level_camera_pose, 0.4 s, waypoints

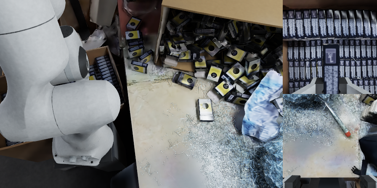R 194 458 -173, -4 100 -1, 14 -1 -99, 78. L -257 772 435, -1 100 -2, 34 -1 -94, 18. Camera 749, 0 91 41, 100 0 0
R548614207496600499514499401078 L436693359499600498534499406018

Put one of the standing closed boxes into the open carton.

L436697358500600500534500406016
